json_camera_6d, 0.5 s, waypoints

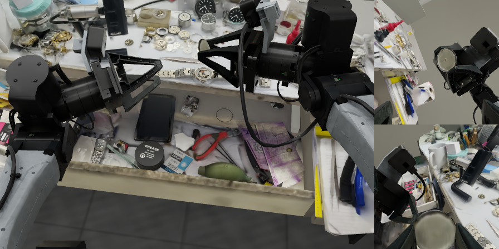R 38 -121 608, -93 -21 31, 37 -65 66, 35. L -57 -83 609, 93 -33 17, 11 -18 -98, 79. Camera 779, 1 -57 -82
{"right": {"position": [0.038, -0.121, 0.608], "rotation": [-0.060, -0.727, -0.684, 0.369, -0.652, 0.662], "gripper": 0.035}, "left": {"position": [-0.057, -0.083, 0.609], "rotation": [-0.354, -0.927, 0.128, 0.111, -0.177, -0.978], "gripper": 0.079}}

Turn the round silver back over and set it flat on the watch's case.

{"right": {"position": [0.054, -0.113, 0.677], "rotation": [-0.453, -0.845, -0.284, 0.654, -0.532, 0.538], "gripper": 0.030}, "left": {"position": [-0.074, -0.042, 0.632], "rotation": [-0.138, -0.930, -0.341, 0.523, 0.224, -0.822], "gripper": 0.098}}
